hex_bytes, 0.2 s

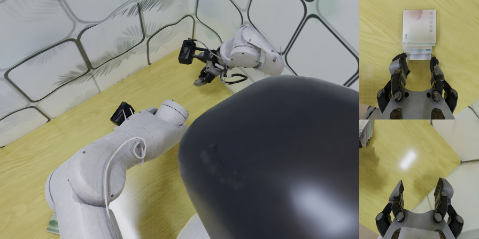R 65 952 515, -49 86 13, 25 0 97, 83. L -110 1009 324, -33 92 20, 50 -1 87, 55. Camera 1049, 0 94 35, 100 0 0

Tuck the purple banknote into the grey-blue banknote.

8008008008008008004DF8008008007F77FE812622
